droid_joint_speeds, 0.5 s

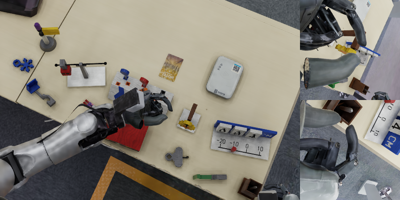R joints 5 -35 29 -101 9 -17 12, 343 -248 108, 9 76 -65, 98 4 18, 11, tips -37 153 33, -10 162 82, -19 121 31, -40 123 35, -59 115 34. L joints -15 17 -39 -92 39 0 5, 388 76 220, -6 -99 9, -96 8 26, 19, tips 45 -121 84, 40 -147 118, 16 -111 61, -1 -116 67, -23 -112 66. Camera 140 -5 1228, 25 13 -96, 47 -88 0

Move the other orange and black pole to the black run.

[0.00, 0.00, 0.00, 0.00, 0.00, 0.00, 0.00, 0.75, 0.000, 0.000, 0.000, 0.000, 0.000, 0.000, 0.000, 0.000, 0.000, 0.000, 0.000, 0.000, 0.000, 0.000, 0.000, -0.29, 0.22, -0.13, 0.11, -0.24, -0.27, 0.09, 0.73, 0.000, 0.000, 0.000, 0.000, 0.000, 0.000, 0.000, 0.000, 0.000, 0.000, 0.000, 0.000, 0.000, 0.000, 0.000]
